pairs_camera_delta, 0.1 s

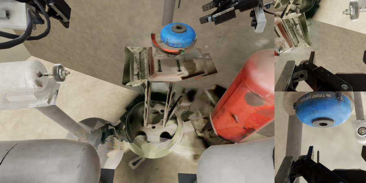R 231 -277 570, -79 11 60, -32 77 -56, 88. L -232 -180 426, 4 14 99, -100 -5 5, 88. Camera 1472, -3 -61 -80

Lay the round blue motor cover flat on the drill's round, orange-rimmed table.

R: position x=+8 y=-7 z=-3 rotation rx=-1.1 ry=+0.2 rz=-0.6 grip=-1
